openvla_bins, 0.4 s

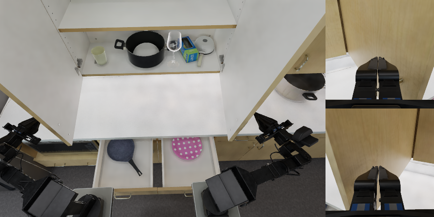R 389 27 760, -46 -74 50, 89 -37 26, 0. L -511 35 762, 42 -76 49, 91 34 -25, 0. Camera 1179, -1 -54 -84

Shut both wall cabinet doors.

125 120 133 127 123 123 0 128 128 128 128 128 128 0
